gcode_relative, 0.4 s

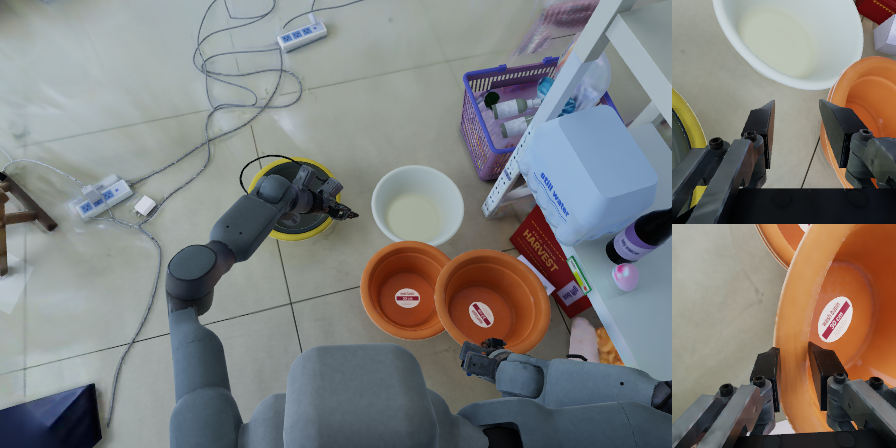R 230 -349 278, 39 -5 -92, 88 -28 38, 21. L 644 -49 231, 15 -69 -71, -72 -57 40, 34. Camera -6 25 1576, 42 -2 -91, -4 -100 0

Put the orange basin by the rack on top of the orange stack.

T1 G91 G1 X33.7 Y41.0 Z-2.5 A-0.1 B0.1 C16.8 S0.0
T2 G91 G1 X0.0 Y0.0 Z0.0 A0.0 B0.0 C0.0 S34.8
